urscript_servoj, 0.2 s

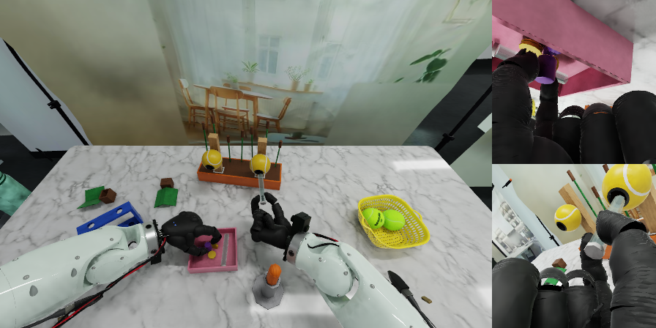R joints -89 -69 63 -85 141 21 -17, 489 -54 137, 99 3 10, -1 -94 33, 10, tips 11 -131 195, 5 -152 185, -10 -130 105, 7 -131 92, 23 -123 99. L joints 57 -43 -16 -76 36 -24 15, 386 89 32, -31 -56 -77, 87 -50 1, 17, tips -18 131 204, -27 162 189, -21 130 100, -12 126 85, 11 123 92. Camera 170 -11 611, 68 0 -74, 0 -100 0
servoj([-1.5598, -1.2002, 1.1021, -1.4754, 2.4617, 0.3740, -0.3046]) # right
rq_move(228) # right
set_thumb([0.011, -0.131, 0.195]) # right
set_index([0.005, -0.152, 0.185]) # right
set_middle([-0.010, -0.130, 0.105]) # right
set_ring([0.007, -0.131, 0.092]) # right
set_little([0.023, -0.123, 0.099]) # right
servoj([1.0020, -0.7501, -0.2761, -1.3267, 0.6351, -0.4197, 0.2639]) # left
rq_move(208) # left
set_thumb([-0.018, 0.131, 0.204]) # left
set_index([-0.027, 0.162, 0.189]) # left
set_middle([-0.021, 0.130, 0.100]) # left
set_ring([-0.012, 0.126, 0.085]) # left
set_little([0.011, 0.123, 0.092]) # left

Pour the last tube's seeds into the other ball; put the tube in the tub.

servoj([-1.5561, -1.2019, 1.1003, -1.4690, 2.4621, 0.3783, -0.3054]) # right
rq_move(255) # right
servoj([1.0055, -0.7512, -0.2712, -1.3167, 0.6362, -0.4221, 0.2630]) # left
rq_move(156) # left
set_thumb([-0.026, 0.124, 0.206]) # left
set_index([-0.032, 0.169, 0.191]) # left
